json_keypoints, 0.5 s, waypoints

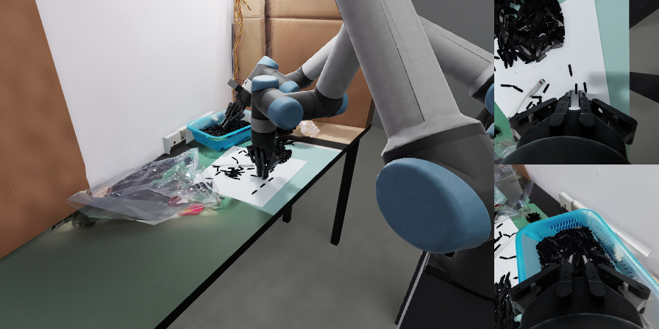R 857 -67 60, 33 54 -77, 85 -53 -1, 19. L 558 107 26, 0 0 -100, -98 19 0, 15. Camera 87 813 549, 52 -69 -50, -80 -60 0
{"right": {"points": [816.9, -132.4, 151.9, 840.6, -56.7, 59.8, 873.5, -77.3, 59.6]}, "left": {"points": [558.0, 107.1, 145.9, 540.7, 110.3, 26.0, 575.0, 103.7, 25.9]}}

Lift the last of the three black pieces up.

{"right": {"points": [816.8, -132.2, 152.0, 840.6, -56.5, 59.9, 873.5, -77.2, 59.6]}, "left": {"points": [558.1, 107.0, 142.2, 540.7, 110.4, 22.2, 575.1, 103.5, 22.1]}}
